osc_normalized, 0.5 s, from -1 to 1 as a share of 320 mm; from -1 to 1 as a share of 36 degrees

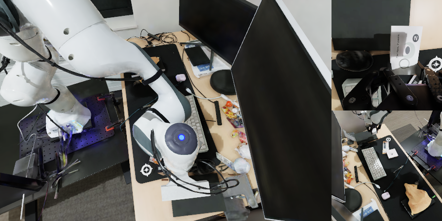R 341 -487 111, 0 -4 -100, -94 34 -1, 48. Camera 260 -569 766, 21 46 -86, 90 -43 -1

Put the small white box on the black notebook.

[-0.012, -0.054, -0.202, 0.000, 0.003, -0.001, 0.82]
